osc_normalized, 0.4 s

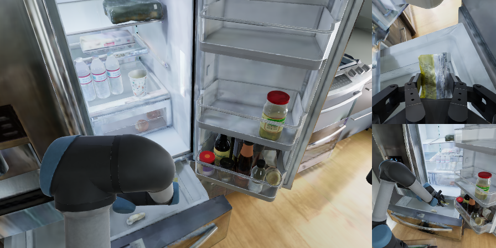R 545 -236 261, 4 -60 -80, -95 22 -21, 45. Camera -122 1 1172, 69 -34 -63, -43 -90 0

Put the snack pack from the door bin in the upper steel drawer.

[0.135, -0.020, -0.478, 0.040, -0.041, -0.138, 0.88]
